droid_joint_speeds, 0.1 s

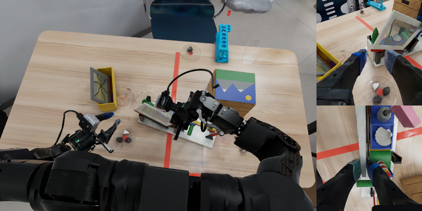R joints 44 27 -70 93 47 16 -70, 252 0 127, 7 30 -95, 97 -23 0, 6. L joints 1 -76 66 95 -50 1 -47, 220 195 170, 77 -58 -26, -60 -80 0, 26. Camera -6 22 863, 38 5 -92, 13 -99 0

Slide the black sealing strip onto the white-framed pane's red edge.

[0.00, 0.00, 0.00, 0.03, 0.01, -0.02, -0.02, 1.00, 0.00, 0.00, 0.00, 0.00, 0.00, 0.00, 0.00, 0.72]
